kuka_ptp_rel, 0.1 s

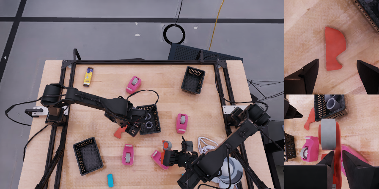R joints 42 113 88 -56 41 133, -183 -89 126, 42 53 -74, 5 -82 -57, 9. L joints -6 107 79 -62 0 -59, -40 125 78, 0 0 -100, -60 -80 0, 56. Camera -302 61 1060, 40 -3 -92, -1 -100 3

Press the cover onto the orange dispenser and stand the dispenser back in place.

R: GRIP(0.0)
L: PTP_REL {A1 0.00, A2 0.44, A3 -1.00, A4 1.40, A5 0.00, A6 0.00}
L: GRIP(56.7)
